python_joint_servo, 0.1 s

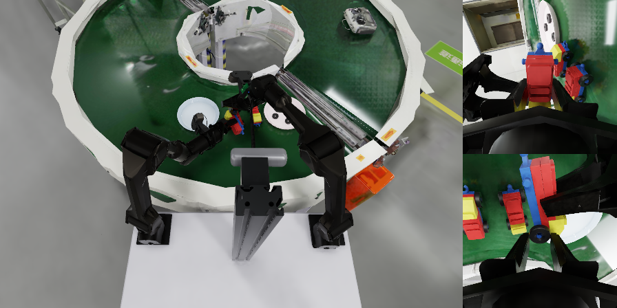R joints 33 121 -108 11 58 13, 420 24 139, 29 36 -89, -34 91 26, 27. L joints -27 111 -35 24 -60 -87, 378 27 106, 69 -70 -20, 0 28 -96, 31. Camera -191 30 936, 47 0 -88, 3 -100 1
right.servo_j([0.577, 2.105, -1.889, 0.196, 1.005, 0.221])
right.gripper.move(0.027)
left.servo_j([-0.477, 1.932, -0.618, 0.421, -1.054, -1.517])
left.gripper.move(0.031)

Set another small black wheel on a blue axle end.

right.gripper.move(0.015)
left.servo_j([-0.477, 1.932, -0.618, 0.421, -1.052, -1.517])
left.gripper.move(0.015)
